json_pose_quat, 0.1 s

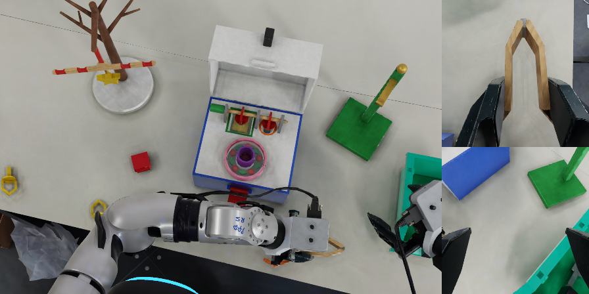R 287 -294 140, 56 54 -63, 68 -73 -2, 81. L 212 -183 51, 4 -68 -73, -100 -5 0, 33. Camera 74 -52 946, 30 6 -95, 18 -98 0
{"right": {"position": [0.287, -0.294, 0.140], "rotation": [0.168, -0.840, -0.328, -0.399], "gripper": 0.081}, "left": {"position": [0.212, -0.183, 0.051], "rotation": [0.252, 0.674, -0.641, 0.268], "gripper": 0.033}}

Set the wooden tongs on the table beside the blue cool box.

{"right": {"rotation": [0.168, -0.839, -0.328, -0.399], "gripper": 0.082}, "left": {"position": [0.218, -0.190, 0.039], "rotation": [0.257, 0.669, -0.644, 0.267], "gripper": 0.031}}
